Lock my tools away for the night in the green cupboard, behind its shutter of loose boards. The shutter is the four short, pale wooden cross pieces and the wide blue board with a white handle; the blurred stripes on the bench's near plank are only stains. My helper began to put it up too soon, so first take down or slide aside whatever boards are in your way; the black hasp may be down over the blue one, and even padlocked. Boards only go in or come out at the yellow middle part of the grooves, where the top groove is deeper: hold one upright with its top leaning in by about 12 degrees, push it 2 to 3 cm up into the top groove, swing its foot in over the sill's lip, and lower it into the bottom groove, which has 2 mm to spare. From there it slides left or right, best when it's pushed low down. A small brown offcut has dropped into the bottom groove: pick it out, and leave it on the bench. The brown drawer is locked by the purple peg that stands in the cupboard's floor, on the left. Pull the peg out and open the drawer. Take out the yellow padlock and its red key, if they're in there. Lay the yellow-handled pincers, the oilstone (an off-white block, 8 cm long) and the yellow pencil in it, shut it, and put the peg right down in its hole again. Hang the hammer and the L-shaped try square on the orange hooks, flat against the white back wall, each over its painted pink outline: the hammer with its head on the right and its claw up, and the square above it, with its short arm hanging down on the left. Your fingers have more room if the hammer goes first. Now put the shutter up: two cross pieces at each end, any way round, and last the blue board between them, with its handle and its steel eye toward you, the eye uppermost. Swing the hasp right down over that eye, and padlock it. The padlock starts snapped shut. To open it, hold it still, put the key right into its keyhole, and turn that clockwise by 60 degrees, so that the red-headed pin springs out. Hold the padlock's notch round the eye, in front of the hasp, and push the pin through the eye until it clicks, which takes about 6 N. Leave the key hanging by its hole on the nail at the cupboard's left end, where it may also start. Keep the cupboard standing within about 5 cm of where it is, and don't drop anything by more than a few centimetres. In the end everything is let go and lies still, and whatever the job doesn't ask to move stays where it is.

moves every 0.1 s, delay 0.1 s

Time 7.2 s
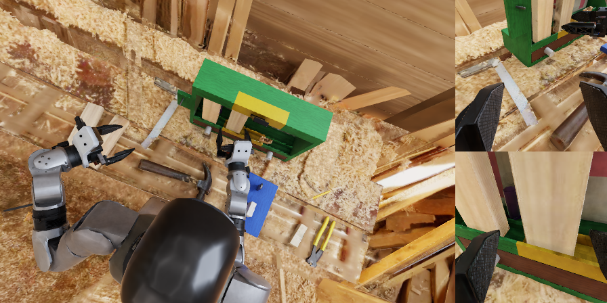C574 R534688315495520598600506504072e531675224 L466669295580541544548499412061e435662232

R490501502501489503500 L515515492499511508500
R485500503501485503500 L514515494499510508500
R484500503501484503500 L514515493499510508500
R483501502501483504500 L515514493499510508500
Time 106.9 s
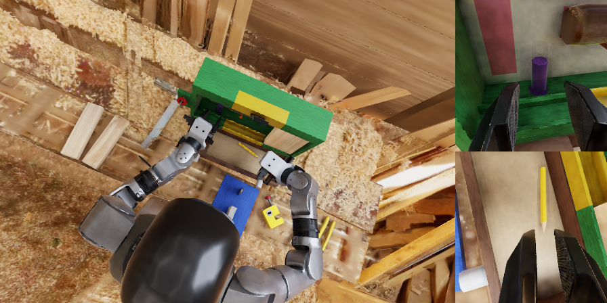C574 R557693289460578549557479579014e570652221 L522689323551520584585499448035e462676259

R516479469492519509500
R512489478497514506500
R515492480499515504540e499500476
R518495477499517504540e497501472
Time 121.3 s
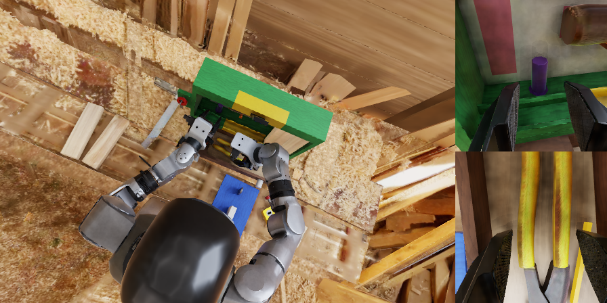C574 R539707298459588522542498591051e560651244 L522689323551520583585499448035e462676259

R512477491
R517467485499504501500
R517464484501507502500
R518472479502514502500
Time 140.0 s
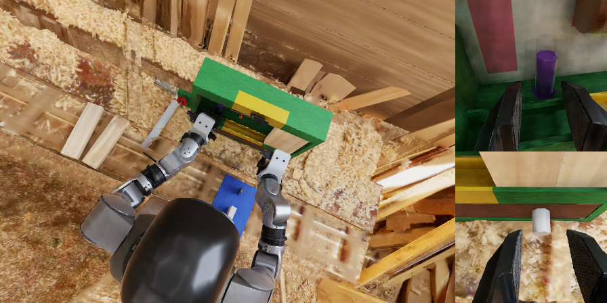C574 R566698296526567569594498466035e553670220 L523692326550521584586499449030e465676261

L495491488
L493494489
L492496487
L494496489
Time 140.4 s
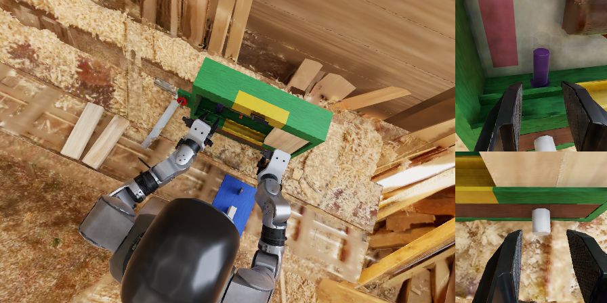C574 R566698296526567569594498466035e553670220 L521690322551520584586498448030e460676257

L495497491
L495497493
L495498495
L496498495
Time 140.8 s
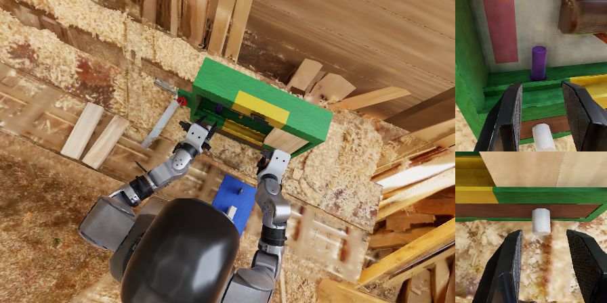C574 R566698296526567569594498466035e553670220 L519689319551520584586498448030e458676255

L496499495e498501492
L496499495
L495499497
L497499499
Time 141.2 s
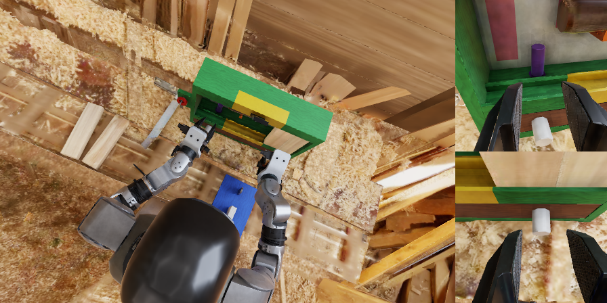C574 R566698296526567569594498466035e553670220 L519689317551520584586498448030e458676253

L497500500
L497501501
L497501501
L497501501
L498501501
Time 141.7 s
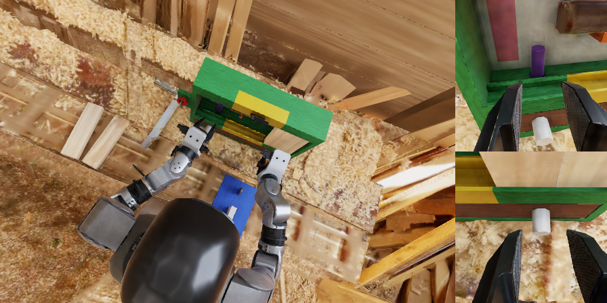C574 R566698296526567569594498466035e553670220 L518689317551519584586498449030e457676253

hold
hold
hold
hold
L499501494503506505518
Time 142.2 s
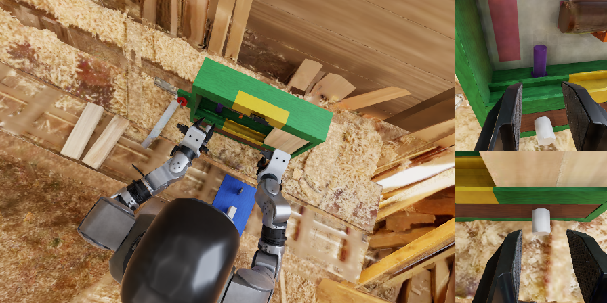C574 R566698296526567569594498466035e553670220 L518688317550519584586499449030e456676253

L499502489507512509518
L500502485510516512510
L504501483511518512500
L503500483511518512500
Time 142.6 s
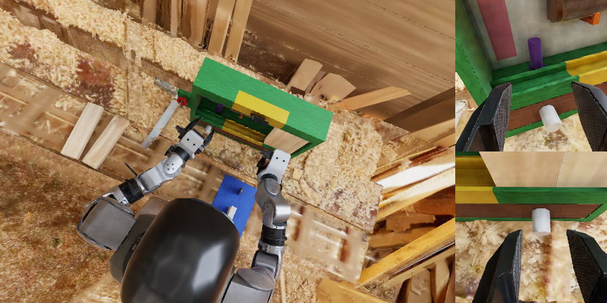C574 R566698296526567569594498466035e553670220 L516690314560519577576516437047e451674254

L502500483511517512500
L501500484510517512500
L500501485510517512500
L499502486510517513500
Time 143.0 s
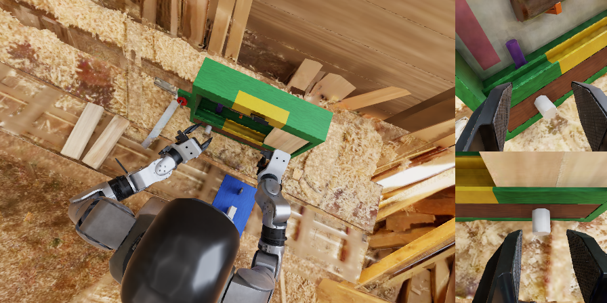C574 R566698296526567569594498466035e553670220 L515691309571521567560533427047e445671256

L499502486510517512500
L498502488510517513500
L497502489510517513500
L496502490510517513500
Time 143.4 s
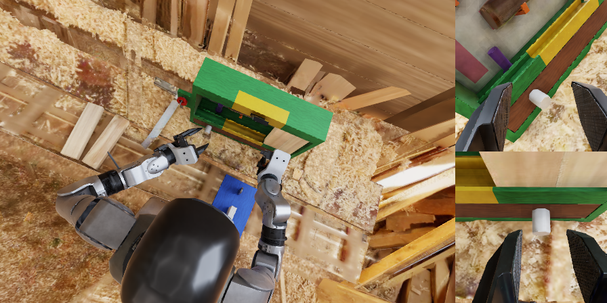C574 R566698296526567569594498466035e553670220 L513693305580527553534552422047e439666260

L497501491510517512500
L496501493510517512500e493489508
L495502494510517513500e494489508
L492502497510516513500
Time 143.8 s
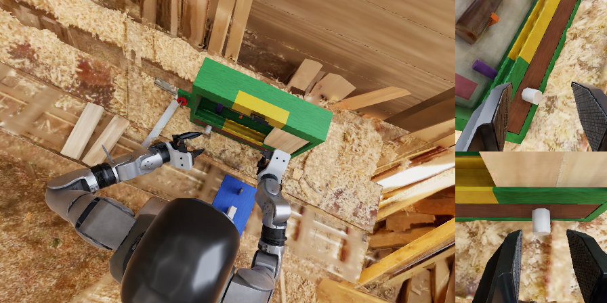C574 R566698296526567569594498466035e553670220 L512694301586535538508564423047e436661264

L491502500511516514500
L491501501510515513500
L491502501510516513500
L489503501509516514500
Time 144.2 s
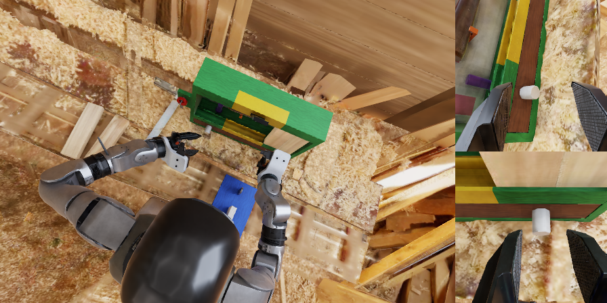C574 R566698296526567569594498466035e553670220 L509695300586544527485571432047e435657267

L488504502509516514500
L487504504509515514500
L487504505509515514500
L486503507509515515500
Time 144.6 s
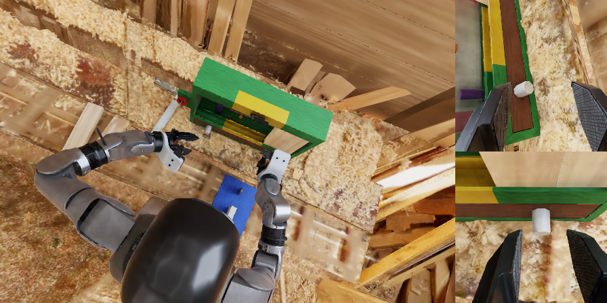C574 R566698296526567569594498466035e553670220 L504696300581557514457573448047e435652272

L485503508509516515500
L484504510508515515500
L483504511508515515500
L482504512508515515500
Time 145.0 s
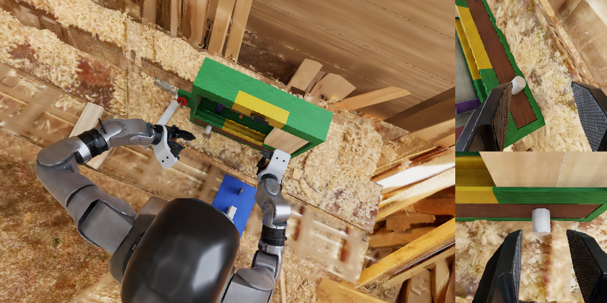C574 R566698296526567569594498466035e553670220 L500697303571570504435568466047e437648277

L481504514509515515500
L479504515508514516500
L478504516508514516500
L479503517508514516500
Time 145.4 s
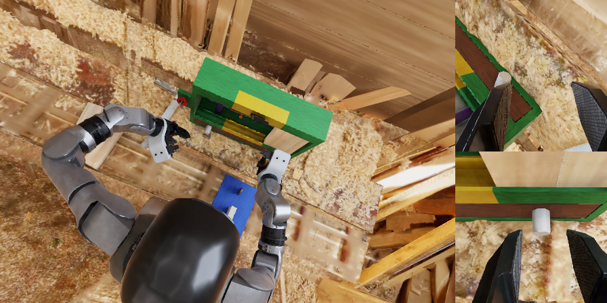C574 R566698296526567569594498466035e553670220 L494699306557582499419557488047e440646282

L479503517508514516500
L480503516508514515500
L479503516508514515500
L479503516508514515500
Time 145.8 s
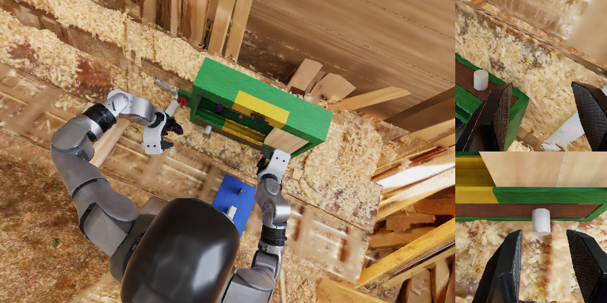C574 R566698296526567569594498466035e553670220 L488700311540592498409540510047e445644286

L480502516507514515500
L482502515507513514500
L484501513506511512500
L486501512505508510500
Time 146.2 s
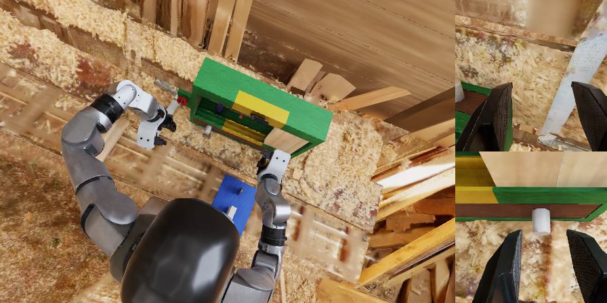C574 R566698296526567569594498466035e553670220 L482701316523597501407522530047e449643289

L492499509503504506500
L495498508503503504500
L496497508503503503500
L497496509503504503500
